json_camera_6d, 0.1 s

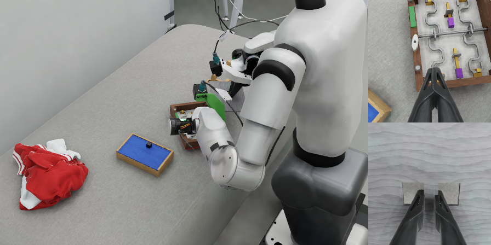R 128 -81 1412, -33 69 65, -9 -71 70, 9. L 29 -4 1267, -17 -5 98, 98 -7 17, 0. Camera 895, 1 -77 -64
{"right": {"position": [0.128, -0.081, 1.412], "rotation": [-0.939, -0.177, -0.294, -0.087, -0.707, 0.702], "gripper": 0.009}, "left": {"position": [0.029, -0.004, 1.267], "rotation": [-0.060, -0.996, -0.065, 0.983, -0.071, 0.170], "gripper": 0.000}}

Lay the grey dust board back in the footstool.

{"right": {"position": [0.103, -0.050, 1.373], "rotation": [-0.907, -0.058, -0.417, -0.262, -0.698, 0.667], "gripper": 0.000}, "left": {"position": [0.053, -0.010, 1.273], "rotation": [0.083, -0.990, -0.118, 0.995, 0.075, 0.068], "gripper": 0.000}}
